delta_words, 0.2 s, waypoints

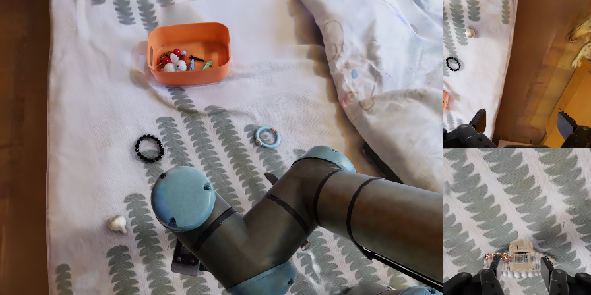R -37 700 146, 2 100 9, -98 0 17, 52. L -383 330 87, -19 88 44, -92 -2 -38, 88. Camera 760, 0 91 42, 100 0 0

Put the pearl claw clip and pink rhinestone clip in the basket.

R right 1 down 4 tipaway 0 open 1 L open 1
